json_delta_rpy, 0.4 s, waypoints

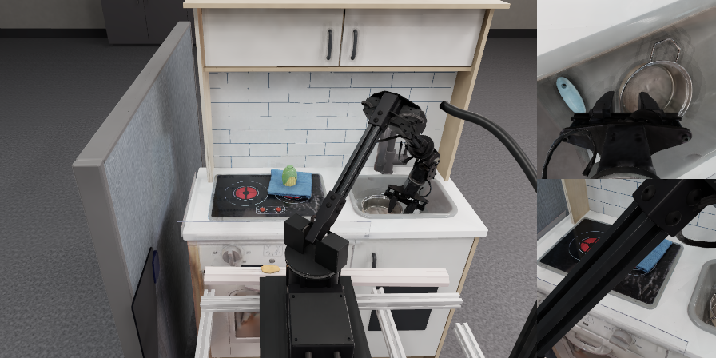R 314 -242 -33, 8 25 -97, 31 91 26, 32. Camera -529 77 576, 85 0 -53, 0 -100 1

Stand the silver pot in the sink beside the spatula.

{"arm": {"position": {"x": -7.1, "y": -9.7, "z": 45.8}, "rotation": {"roll": -0.8, "pitch": -0.2, "yaw": 0.1}, "grip": 0.61}}
